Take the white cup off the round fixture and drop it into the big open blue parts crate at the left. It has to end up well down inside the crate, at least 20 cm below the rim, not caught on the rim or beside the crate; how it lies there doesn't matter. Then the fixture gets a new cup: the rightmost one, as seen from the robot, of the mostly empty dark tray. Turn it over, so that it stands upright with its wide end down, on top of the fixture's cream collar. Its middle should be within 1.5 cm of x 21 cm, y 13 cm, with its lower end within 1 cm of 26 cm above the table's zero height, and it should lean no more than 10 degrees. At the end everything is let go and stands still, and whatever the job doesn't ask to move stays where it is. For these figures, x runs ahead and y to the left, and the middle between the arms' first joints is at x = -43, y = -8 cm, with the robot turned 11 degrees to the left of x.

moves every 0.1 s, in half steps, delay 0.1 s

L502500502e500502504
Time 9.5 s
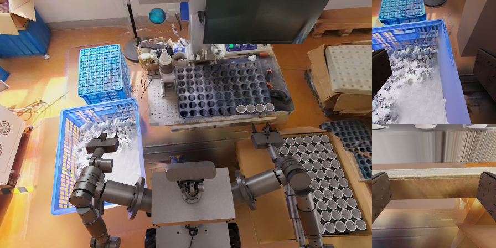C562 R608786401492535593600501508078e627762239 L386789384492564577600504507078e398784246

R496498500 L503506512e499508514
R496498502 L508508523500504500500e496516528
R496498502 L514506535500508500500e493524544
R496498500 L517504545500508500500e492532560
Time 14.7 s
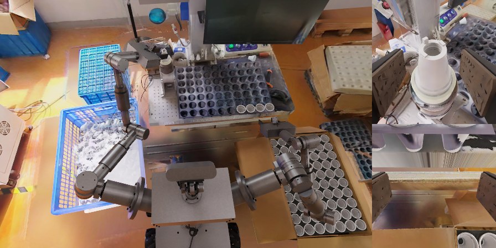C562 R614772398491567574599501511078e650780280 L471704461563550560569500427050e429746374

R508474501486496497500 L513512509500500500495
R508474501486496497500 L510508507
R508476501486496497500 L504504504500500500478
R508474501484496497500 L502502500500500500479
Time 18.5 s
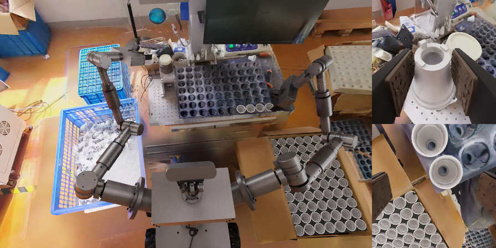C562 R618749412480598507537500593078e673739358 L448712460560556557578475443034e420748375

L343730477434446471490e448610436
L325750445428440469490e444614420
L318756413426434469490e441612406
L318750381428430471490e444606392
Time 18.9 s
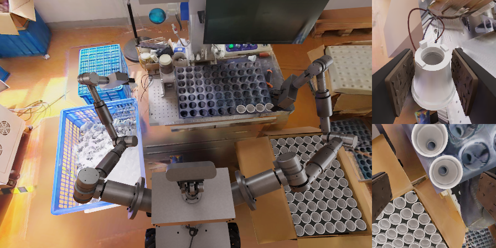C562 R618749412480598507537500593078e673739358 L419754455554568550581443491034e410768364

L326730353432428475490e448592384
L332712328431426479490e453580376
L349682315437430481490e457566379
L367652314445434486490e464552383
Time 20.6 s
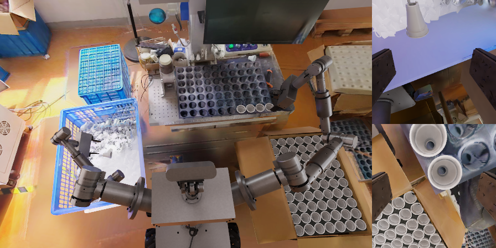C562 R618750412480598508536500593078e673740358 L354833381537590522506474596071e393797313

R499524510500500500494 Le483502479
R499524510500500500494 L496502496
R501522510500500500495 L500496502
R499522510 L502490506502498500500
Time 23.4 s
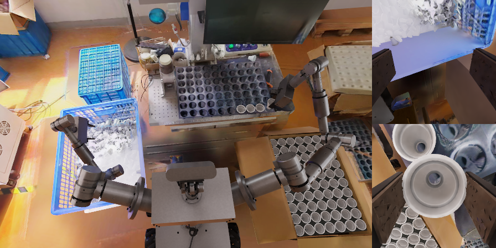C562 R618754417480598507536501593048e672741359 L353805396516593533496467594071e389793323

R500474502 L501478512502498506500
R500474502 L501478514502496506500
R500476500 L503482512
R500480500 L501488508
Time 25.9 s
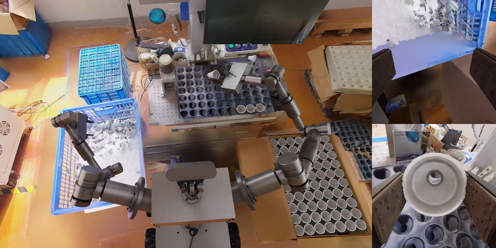C562 R535724443426543552545473585048e653751372 L353799399511593534495466594071e388792327

R395424450518486535490e471516510
R412428446514486533490e471514510
R426432447512486529490e475512508
R439442450510488525490e477510506
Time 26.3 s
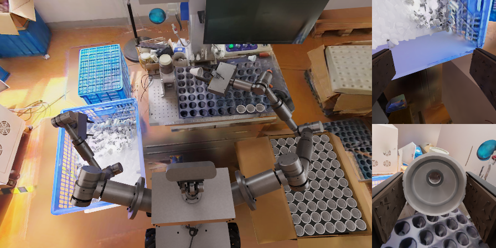C562 R514708432414516548543474586048e647754374 L353799399511593534495466594071e388792327

R453454455509490521490e484510505
R468468466505492516490e488508503
R485482481501496508490e494504502
R494494494e498500502
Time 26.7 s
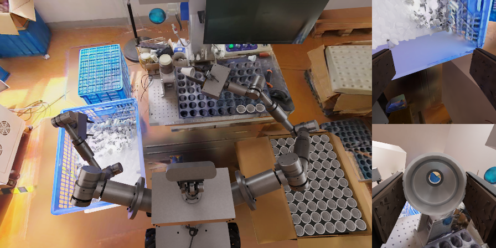C562 R505699424410501543541475588048e643755376 L353799399511593534495466594071e388792327

hold
hold
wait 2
L522484530508502499500e508498507
L587440600527512494500e522490532
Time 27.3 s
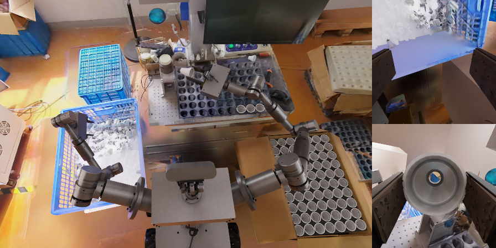C562 R505699424409501542541476588048e643755376 L353799399511593534495466594071e388792327

L680374671549526483500e539476565
L778300700564540471500e558462588
L684366613540528479500e536472559
L715336576540532473500e542466559
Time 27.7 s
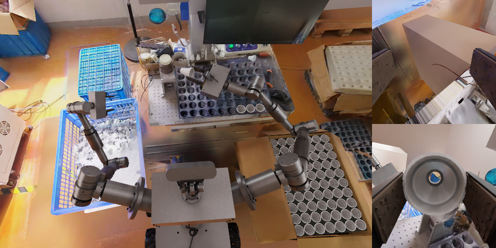C562 R505699424409501542541476588048e643755376 L392771432532573560504436577071e396787340

L665374552528522478500e531474542
L731324521532536472500e546460557
L670368508524526478500e533470540
L719330466528538472500e545460547
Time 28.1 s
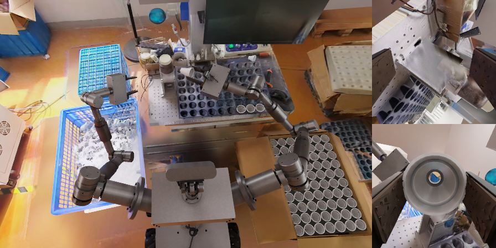C562 R505699424409501542541476588048e643755376 L434739441558550565504419559071e404780350

L777284418529550460500e558444556
L677362432520536477500e541462537
L619408430511528485500e530470526
L605418431507524484500e525474522
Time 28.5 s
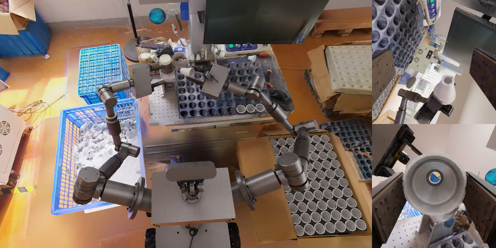C562 R505699424409501542541476588048e643755376 L476706429582526551501410545071e413772359

L555458462504512494500e513484511
L510492495
hold
hold
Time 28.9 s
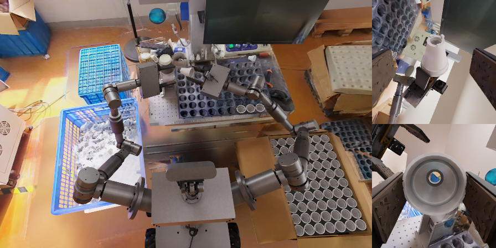C562 R505699424409501542541476588048e643755376 L487698421587521545500409542071e415769361

hold
L506502502
L514502507
L517502511500500500492
L519502511500502500492
L519504511500500500492
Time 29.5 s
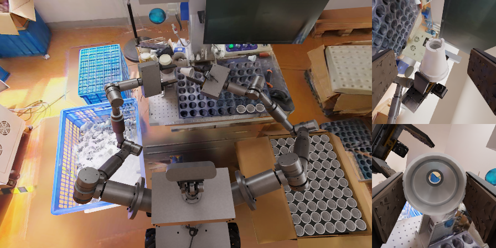C562 R505699424409501542541476588048e643755376 L489699423587521545500409542066e416769361

L521504512500500500494
L521502512500500500493
L521502512500500500495
Re494510496 L521504512500500500493
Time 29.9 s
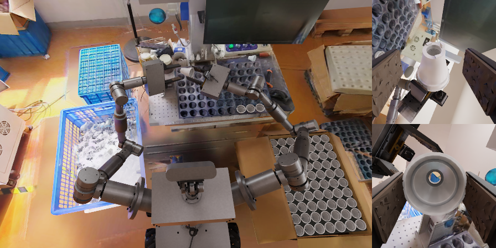C562 R505699424409501542541476588048e643755376 L493699426587521545500409542056e418768361

Re492512495 L521504512500500500494
L521504512500500500492
L521504510500500500493
L512502505
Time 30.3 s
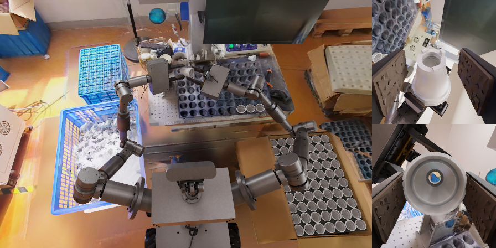C562 R504699423409501542541476588048e642756376 L498700429587521545500410543047e420768361

L508502503
L508502505
L504502504500500500477
L502500500500500500477
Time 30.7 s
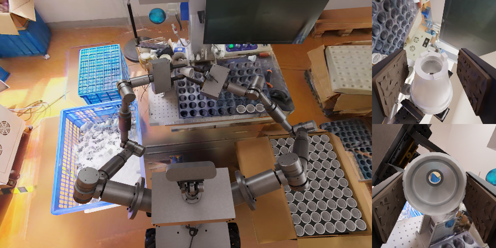C562 R504699423409501542541476588048e642756376 L500701430587521545500410543045e421768361

L502498500500500498492
L500500500500500500492
L500500500500500500492
R500500500500500500521
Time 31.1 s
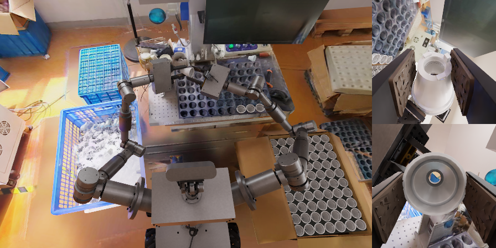C562 R505698424409500542541475588048e642756376 L500701430587521545500409542031e421768361

R500500500500500500521
R500500500500500500508
hold
hold
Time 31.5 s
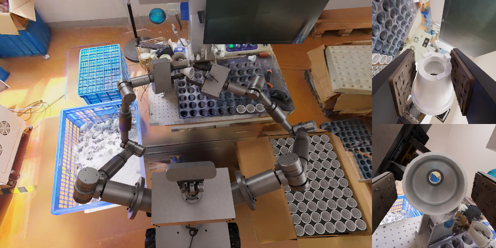C562 R505698424409501542541475588068e642756376 L500701430587521545500409542031e421768361

hold
R506494496 L496494502
R510488495 L492488503
R513484493500500500506 L490484505
R515482493500500500506 L485482509
R517480493 L485482509
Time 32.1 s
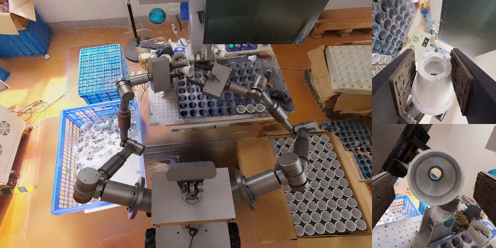C562 R506697423409501542541476588073e643756376 L499699430587521545500409542031e421766362

R517480491 L485482507
R515482491e502500498 L487482507
R513486493e500502498 L490484505
R506490496 L494492504
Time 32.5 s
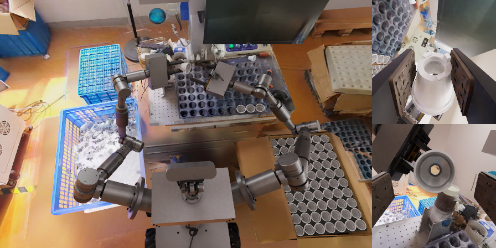C562 R510693421409501542541476588074e644754376 L496695432587521545500409542031e419763365

hold
hold
hold
L502500500504500504490e496496504
L508498503515502515490e485484515
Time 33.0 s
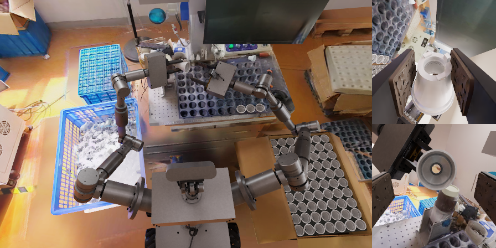C562 R510692421409501542541476588074e644754376 L495694432587521545500409542031e418762366

L514496507530504530490e474466526
L517498513543504543490e461450535
L515500521550504554490e453436541
L506506532556502564490e445422544
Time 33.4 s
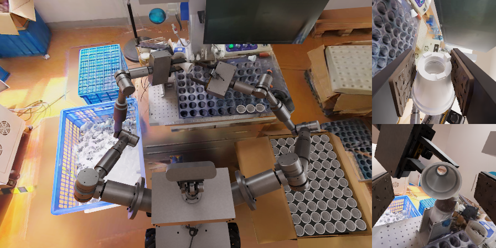C562 R510692421409501542541476588074e644754376 L498694434582531549525405518031e412754372

L493508546559502572490e439412542
L476512558559502576490e437406536
L457510567555500578490e440408526
L438508576549498578490e440406520
